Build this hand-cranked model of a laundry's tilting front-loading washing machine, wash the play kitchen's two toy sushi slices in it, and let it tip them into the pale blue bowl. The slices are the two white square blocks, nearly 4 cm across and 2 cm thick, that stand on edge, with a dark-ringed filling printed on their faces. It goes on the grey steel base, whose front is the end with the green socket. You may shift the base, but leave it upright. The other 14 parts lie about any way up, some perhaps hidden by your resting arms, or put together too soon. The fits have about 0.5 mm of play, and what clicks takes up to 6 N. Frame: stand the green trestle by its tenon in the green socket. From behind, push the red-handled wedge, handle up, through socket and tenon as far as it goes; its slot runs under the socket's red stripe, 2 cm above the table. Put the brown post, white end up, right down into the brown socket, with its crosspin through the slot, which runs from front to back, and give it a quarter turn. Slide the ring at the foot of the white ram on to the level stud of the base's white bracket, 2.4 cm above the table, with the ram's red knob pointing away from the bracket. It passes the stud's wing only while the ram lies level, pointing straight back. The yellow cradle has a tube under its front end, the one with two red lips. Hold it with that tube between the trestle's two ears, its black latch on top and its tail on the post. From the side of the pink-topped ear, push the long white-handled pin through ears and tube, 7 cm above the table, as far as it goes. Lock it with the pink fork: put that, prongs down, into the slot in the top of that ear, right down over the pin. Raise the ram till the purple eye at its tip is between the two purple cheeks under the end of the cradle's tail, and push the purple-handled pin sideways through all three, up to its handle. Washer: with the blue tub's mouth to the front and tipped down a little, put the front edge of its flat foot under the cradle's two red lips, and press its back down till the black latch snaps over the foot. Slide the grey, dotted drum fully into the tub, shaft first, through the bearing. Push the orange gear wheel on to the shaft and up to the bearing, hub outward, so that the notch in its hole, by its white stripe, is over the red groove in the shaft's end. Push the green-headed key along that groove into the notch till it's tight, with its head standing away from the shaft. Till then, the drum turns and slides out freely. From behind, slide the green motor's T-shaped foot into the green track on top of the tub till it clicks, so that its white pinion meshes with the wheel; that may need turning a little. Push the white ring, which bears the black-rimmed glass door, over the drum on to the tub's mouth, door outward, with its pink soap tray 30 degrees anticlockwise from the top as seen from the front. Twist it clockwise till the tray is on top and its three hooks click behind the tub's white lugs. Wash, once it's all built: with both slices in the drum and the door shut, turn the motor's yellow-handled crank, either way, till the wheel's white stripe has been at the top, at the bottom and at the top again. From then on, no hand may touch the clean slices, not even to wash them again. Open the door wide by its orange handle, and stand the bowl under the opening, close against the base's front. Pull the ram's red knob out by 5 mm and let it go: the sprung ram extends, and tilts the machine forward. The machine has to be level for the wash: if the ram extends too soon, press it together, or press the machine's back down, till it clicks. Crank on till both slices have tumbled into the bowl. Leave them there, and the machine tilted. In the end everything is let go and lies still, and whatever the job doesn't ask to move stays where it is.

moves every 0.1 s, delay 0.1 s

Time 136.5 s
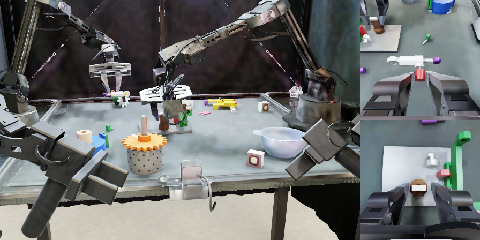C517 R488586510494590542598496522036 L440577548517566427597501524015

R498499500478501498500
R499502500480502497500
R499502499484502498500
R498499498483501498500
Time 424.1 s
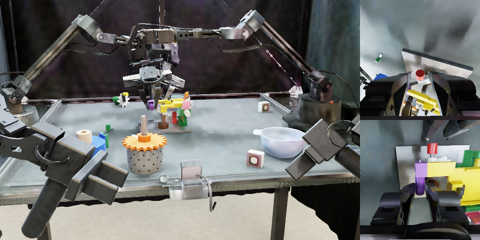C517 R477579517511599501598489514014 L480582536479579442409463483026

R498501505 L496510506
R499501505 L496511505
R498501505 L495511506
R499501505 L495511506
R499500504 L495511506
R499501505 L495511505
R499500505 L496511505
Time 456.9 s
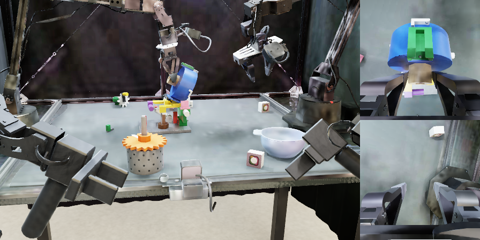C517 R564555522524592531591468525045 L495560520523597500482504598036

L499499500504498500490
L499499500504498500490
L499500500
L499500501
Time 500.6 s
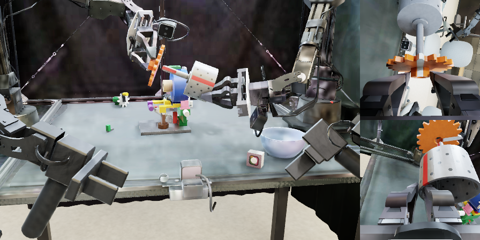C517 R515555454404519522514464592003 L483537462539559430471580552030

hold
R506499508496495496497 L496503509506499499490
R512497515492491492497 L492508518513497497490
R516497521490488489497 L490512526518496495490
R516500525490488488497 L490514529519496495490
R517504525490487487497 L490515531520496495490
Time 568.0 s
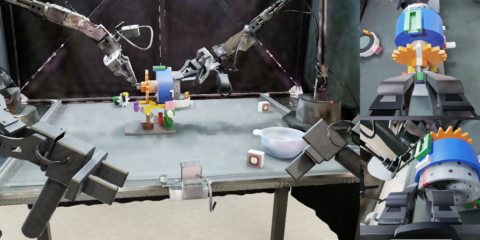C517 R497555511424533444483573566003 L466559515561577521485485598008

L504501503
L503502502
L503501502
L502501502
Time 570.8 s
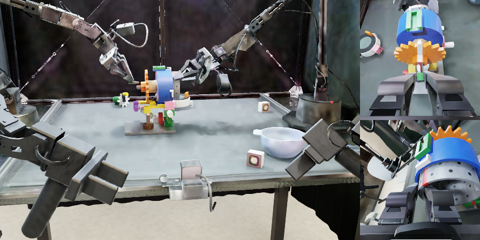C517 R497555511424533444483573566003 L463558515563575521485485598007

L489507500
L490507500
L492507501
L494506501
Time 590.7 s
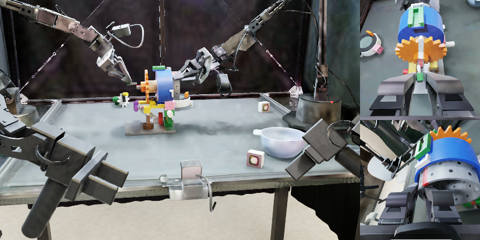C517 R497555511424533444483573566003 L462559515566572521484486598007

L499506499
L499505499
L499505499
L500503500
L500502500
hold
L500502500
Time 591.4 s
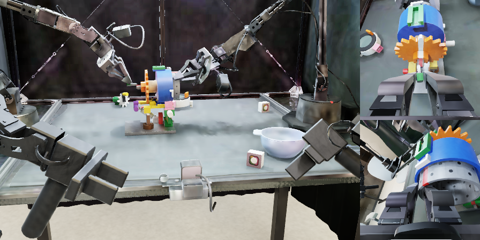C517 R497555511424533444483573566003 L462559515565573521484486598007

L500503500
L500502500
hold
hold
L500502500
L500502500
L500502500
L500502500
L500502500
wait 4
L500502499
L499503499
L499501499500500499494
L500498498
L499500498
L499503498
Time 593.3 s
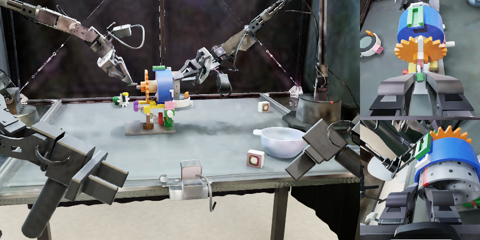C517 R497555511424533444483573566003 L462559515565573521484486598007

L498504498
L498505498
L497505499
L497505499
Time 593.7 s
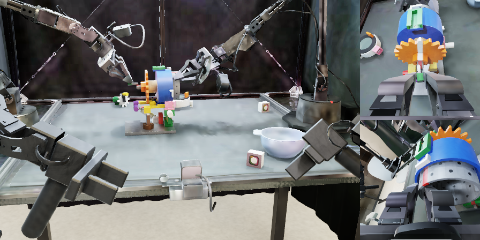C517 R497555511424533444483573566003 L463559515566572521484485598007

L496505499
L496505499
L496505499
L497504499
L497504499
L496505499
L496505499
L497504499
L496505499
L496505499
L497504499
L497504499
L496505499
L497504499
L497504499502500502494
L497505500505500503494
L497504500507500503494
L499502500508500502494
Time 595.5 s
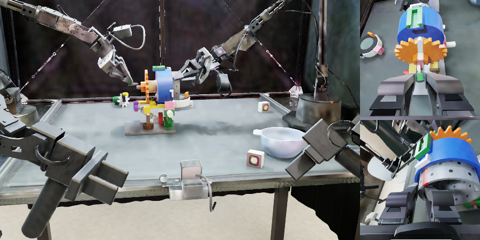C517 R497555511424533444483573566003 L463559515565572524484482597007

L499501500508500502494
L498502500509501503494
L497504501507501503494
L497504501504500502494
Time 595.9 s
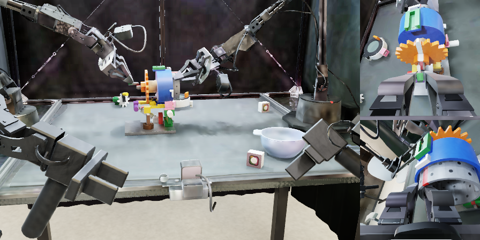C517 R497555511424533444483573566003 L463558515564571530485473595007

L496505501
L496506500
L497506499
L497507499
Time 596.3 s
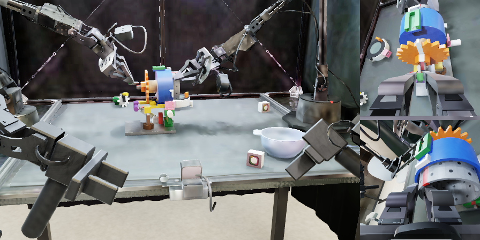C517 R497555511424533444483573566003 L464558516564570532485470594007

L497506498
L496506498
L496506498
L496506497
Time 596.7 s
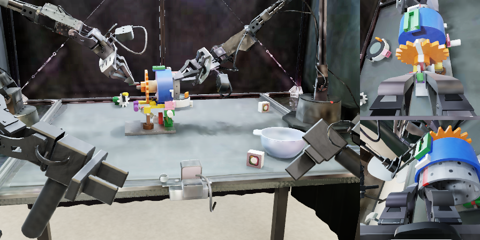C517 R497555511424533444483573566003 L464559515564570532485470594007

L496506497
L496506497499500501494
L496506497
L495507497
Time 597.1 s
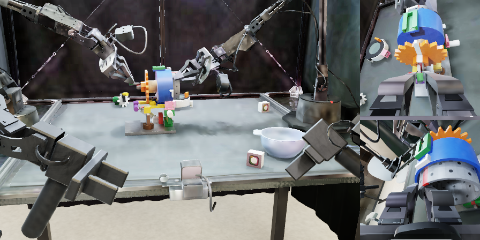C517 R497555511424533444483573566003 L464559515564570532485471594007

L495507497498500501494
L496506498497500501494
L497501499495500499494
L497498501494499498494
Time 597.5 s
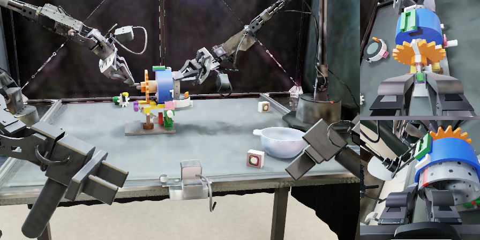C517 R497555511424533444483573566003 L464559514564570530486472595007

L497500501493499499494
L498503501492499500494
L498503503492498500494
L498504503492498500494
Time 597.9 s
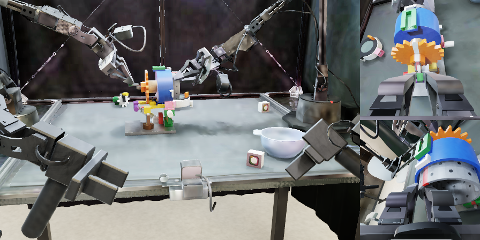C517 R497555511424533444483573566003 L464559514565572524486480597007

L497503503494498500494
L497504502497498500494
L497504502
L496504502
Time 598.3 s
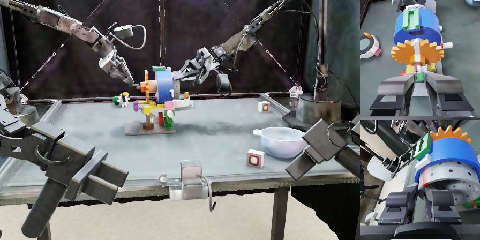C517 R497555511424533444483573566003 L464559514566572521485485598007

L496504502
L496505502
L496504502
L496504502
L496505502
L496505502
L496505502
L496504502
L496504502
L496505502
L496504502
L497504502496499501494
L497504502494499501494
L497503503492498501494
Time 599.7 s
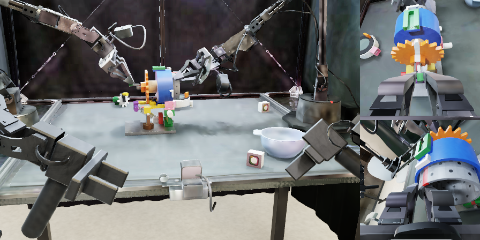C517 R497555511424533444483573566003 L464559514566572519486487598007

L497503503491498500494
L497504503491498500494
L497504503491498501494
L497504503494498501494
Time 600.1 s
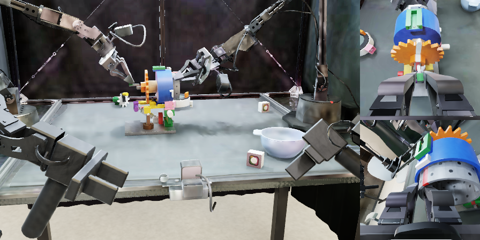C517 R497555511424533444483573566003 L464559514567573513486495599007

L496504503497498501494
L496504503
L495505504
L496504504
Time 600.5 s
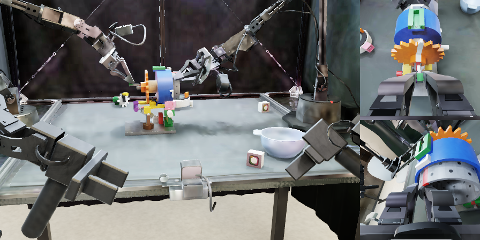C517 R497555511424533444483573566003 L464559514567573511485499599007

L496504504
L496504504
L496504504
L496503505501499502494
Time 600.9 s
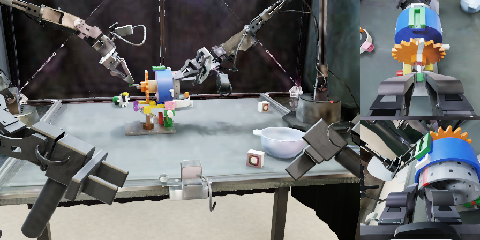C517 R497555511424533444483573566003 L464559515567573511485499599007

L496503505
L495502505502499501494
L494502503502499501494
L494504503504498502494
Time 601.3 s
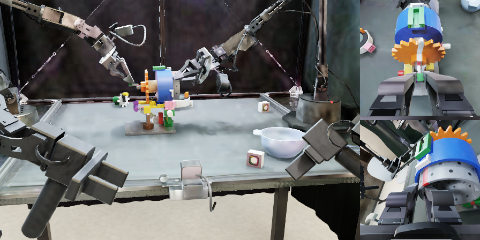C517 R497555512423533445483573566003 L464559515566574512486497599007

L495503503505498501494
L495504502506499501494
L495504502506499501494
L495504502506499502494
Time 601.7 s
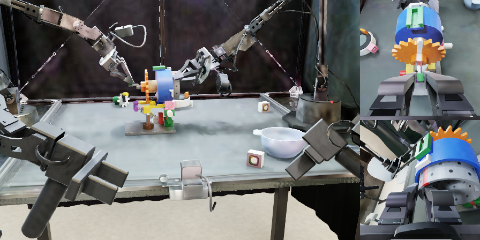C517 R497555512423533445484573566003 L464559515566573516485492599007

L495504501506499502494
L496504502504499502494
L496504502
L496504502
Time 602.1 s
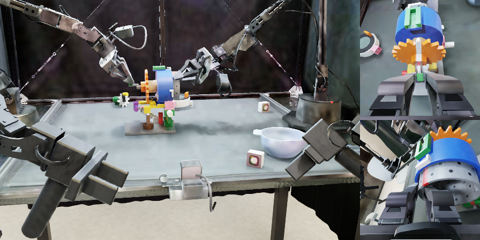C517 R497555512423533445483573566003 L464559515565573520485486598007

L496504503
L496504502
L496504502
L496504503
L496504502
L496504503
L496504503
L496504503
L496504502
L496504503
L496504502
L496504502
L497506502
L497508501499499502494
L500505502499499501494
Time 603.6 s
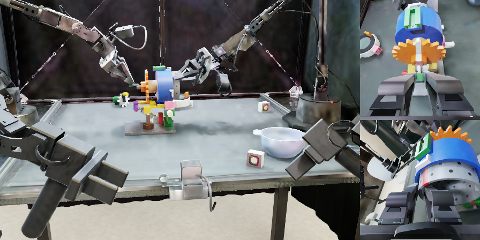C517 R497555512423533445483573566003 L464559515565573521485485598007

L502501502500499500494
L502501503
L503500502
L504500502
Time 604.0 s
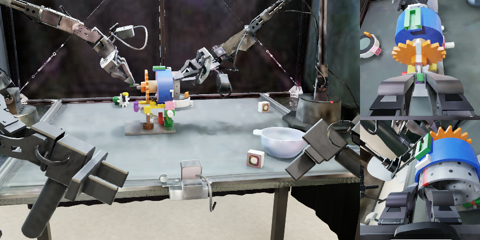C517 R497555512424533444483573566003 L465560515565573521485486598007

L505500503500499499494
L506499503
L507498502
L506498502
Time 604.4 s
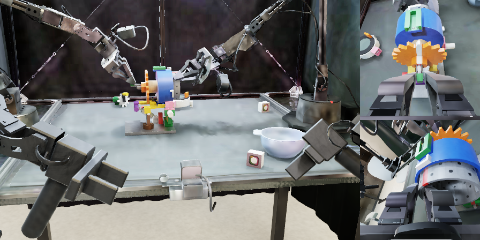C517 R497555512424533444483573566003 L465560515565573521485485598007

L506499502500500499494
L506499502
L507499502
L505498502
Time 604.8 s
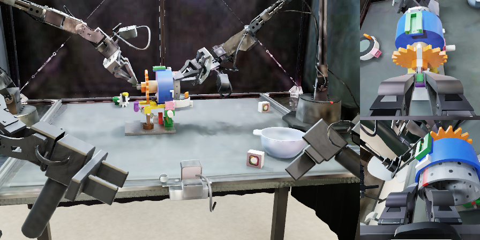C517 R497555511424533444483573566003 L467560516566573521485486598007

L503498502500499498494
L502498501
L501499501
hold
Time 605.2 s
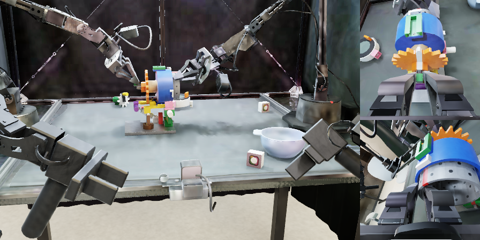C517 R497555511424533444483573566003 L468559516566572521485485598007

hold
hold
hold
L500500500500500500514
L500499500500500500511
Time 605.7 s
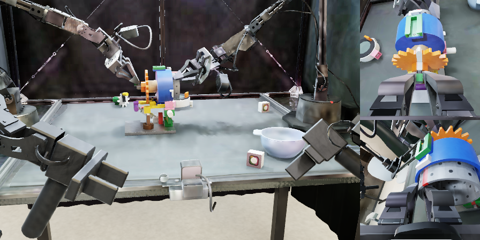C517 R497555511424533444483573566003 L468559516567572521485485598009

L499500500500500500508
hold
L493501499
L489501498
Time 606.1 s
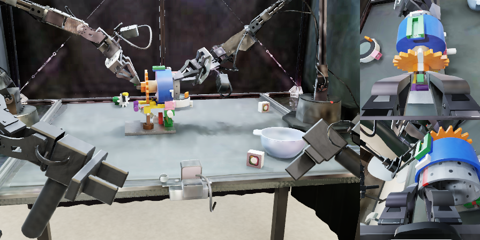C517 R497555511424533444483573566003 L468559516567571521485485598017

L489502499
L489502499
L489503499
L490503499
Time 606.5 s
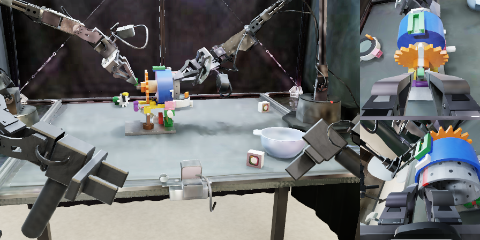C517 R497555511424533444483573566003 L466559516567571521484486598017

L490504499
L489504499
L489504499
L493503500
